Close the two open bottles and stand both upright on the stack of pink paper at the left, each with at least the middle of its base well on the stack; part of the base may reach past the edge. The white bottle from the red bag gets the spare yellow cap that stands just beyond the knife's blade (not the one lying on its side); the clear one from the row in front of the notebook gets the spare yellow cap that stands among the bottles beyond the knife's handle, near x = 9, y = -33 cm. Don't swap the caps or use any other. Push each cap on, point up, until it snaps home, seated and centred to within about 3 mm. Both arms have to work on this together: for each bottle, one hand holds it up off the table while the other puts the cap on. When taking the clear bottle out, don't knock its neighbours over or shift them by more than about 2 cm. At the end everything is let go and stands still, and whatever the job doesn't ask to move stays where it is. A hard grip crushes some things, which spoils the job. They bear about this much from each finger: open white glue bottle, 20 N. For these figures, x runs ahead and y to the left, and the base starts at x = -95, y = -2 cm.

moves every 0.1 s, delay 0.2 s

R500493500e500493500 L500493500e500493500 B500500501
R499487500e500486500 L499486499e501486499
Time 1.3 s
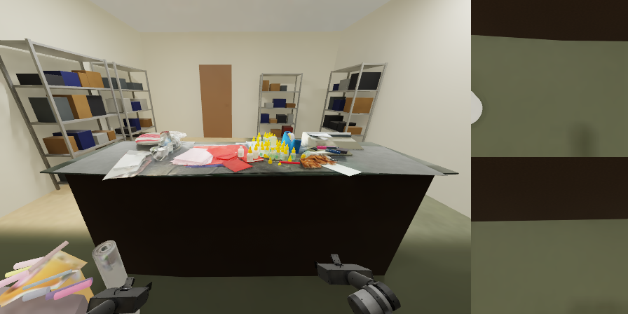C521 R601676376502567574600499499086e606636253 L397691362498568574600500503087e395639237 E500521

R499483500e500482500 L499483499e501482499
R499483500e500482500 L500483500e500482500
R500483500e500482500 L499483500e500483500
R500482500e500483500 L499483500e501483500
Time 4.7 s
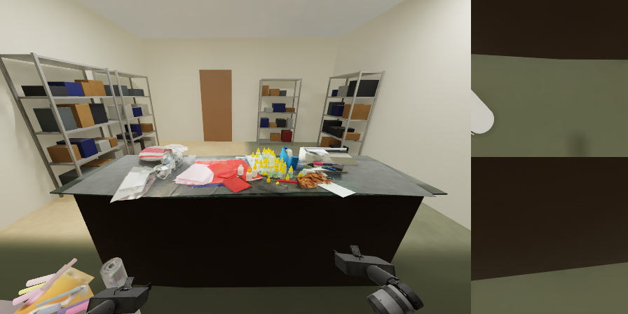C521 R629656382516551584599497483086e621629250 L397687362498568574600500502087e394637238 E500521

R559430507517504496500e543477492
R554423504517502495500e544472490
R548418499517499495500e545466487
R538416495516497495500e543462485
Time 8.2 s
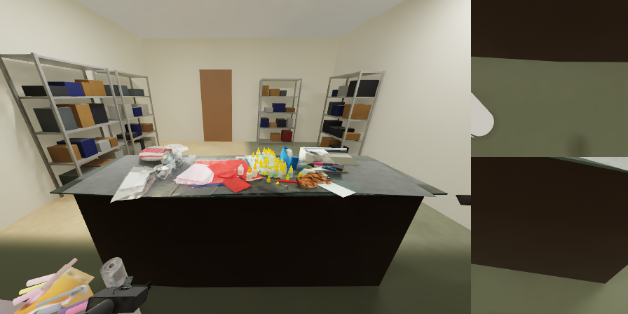C521 R654556337502556583598483509086e649519206 L395685364499565576600501501087e390636238 E500521

L481473516510505503500e468492501
L481467518511506503500e464489502
L481461520512507502500e461485504
L482454520513509503500e457480505
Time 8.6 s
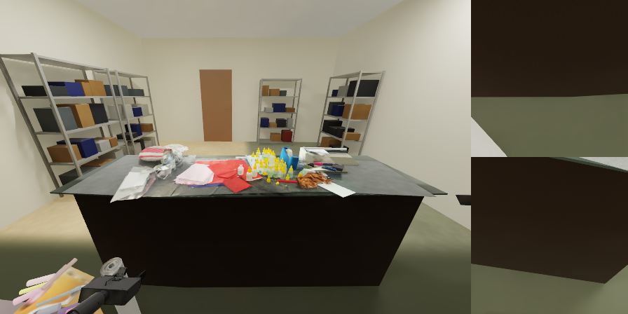C521 R654556337502556583598483509086e649519206 L387674371502554584600505495087e378632239 E500521

L486449518513511503500e455476505
L490445516513512503500e454470506
L495441513513513502500e454465507
L500437509513515502500e456460508
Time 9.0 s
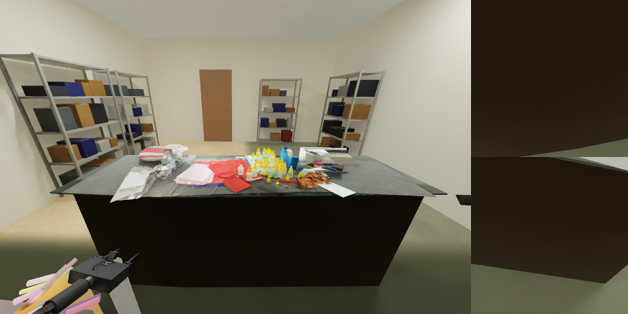C521 R654556337502556583598483509086e649519206 L381652379514536592598510481087e359621241 E500521

L507435504512517502500e458454509
L513435499511518502500e462449510
L518435494510519503500e467445511
L523436490508520501500e471441512
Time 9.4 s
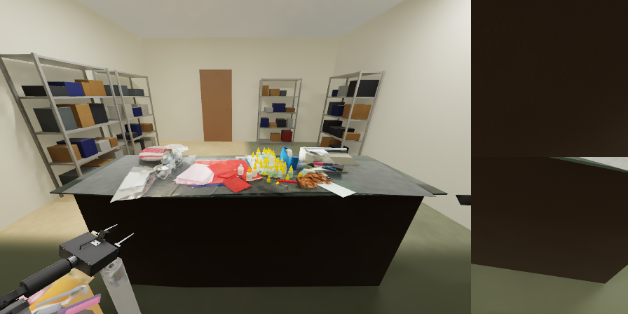C521 R654556337502556583598483509086e649519206 L385625381537520591590517459087e342602245 E500521

L528438484506521501500e477438513
L532442479505521501500e484437513
L534447475503521501500e490436513
L535450471501521502500e496436512
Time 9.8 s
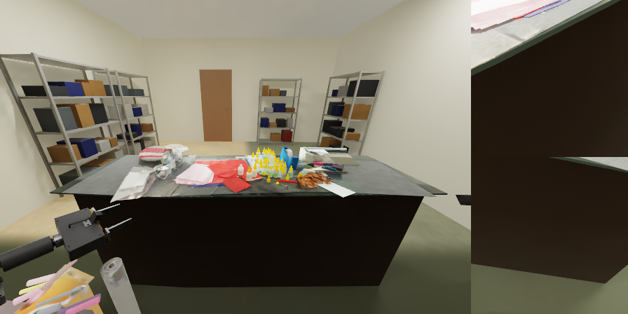C521 R654556337502556583598483509086e649519206 L396598375563511576573523436087e332577251 E500521

L536454468500520502500e502437512
L536459466499519502500e508440511
L536465464497519502500e513441512
L534468464496518502500e517447511
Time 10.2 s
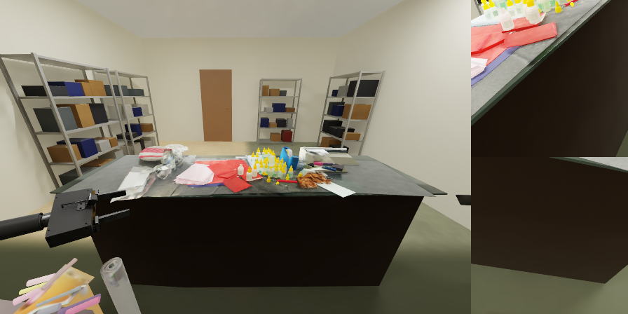C521 R654556337502556583598483509086e649519206 L412578361584513553550524417087e332551256 E500521

L532472465496517502500e519452510
L529476466495516503500e522457509
L526480468495514503500e522462507
L523483471495512502500e522467506
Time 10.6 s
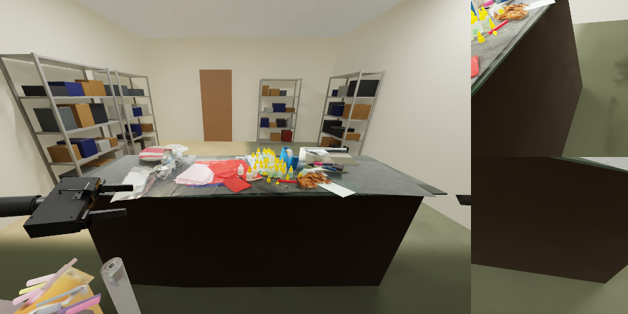C521 R654556337502556583598483509086e649519206 L426564345594518529525519405087e339530260 E500521

L520486475495510502500e520473505
L517489478496509502500e518477504
L513492483497507501500e515482504
L509494488498504501500e511488502
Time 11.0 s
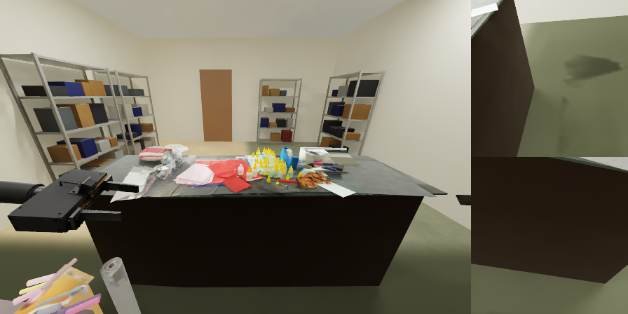C521 R654556337502556583598483509086e649519206 L435558334597522512509513401087e348518262 E500521

L505497493498502501500e506493500
L501499498e502498501
hold
hold
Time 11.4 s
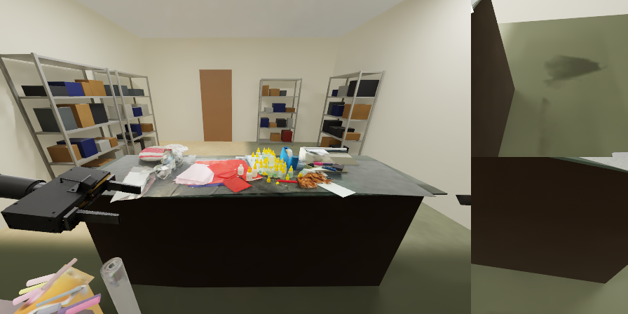C521 R654556337502556583598483509086e649519206 L437556330597523507505510401087e351513263 E500521

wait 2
B505499501
B510499502
B514498502
B518497502
B519497502
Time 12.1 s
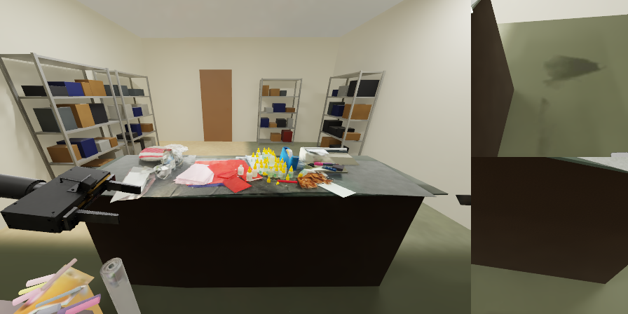C521 R654556338502556583598483509086e649519207 L437556331597523507505510401087e351513264 E500521

B519497503
B519497503
B519497503
B519497502
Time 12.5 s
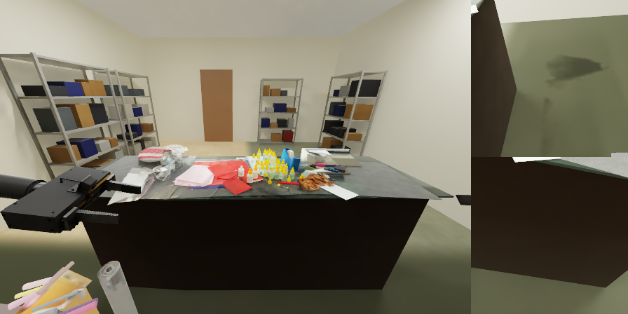C521 R654562336502556583598483509086e648524205 L437562330597523507505510401087e351519263 E500521

B519497502
B519497502
B518497503
B518497503
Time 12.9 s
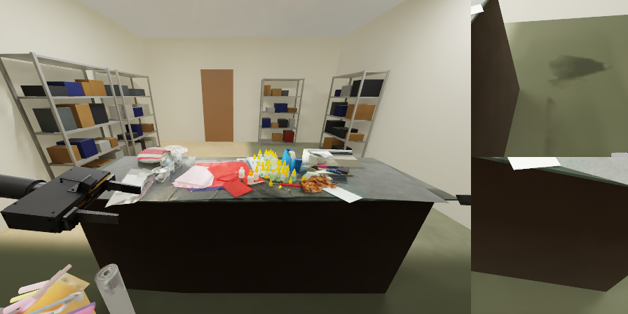C520 R654559344502556583598483510086e650521212 L438559336597523508506510401087e352516268 E500521

B518497503
B519497502
B519497502
B519497502
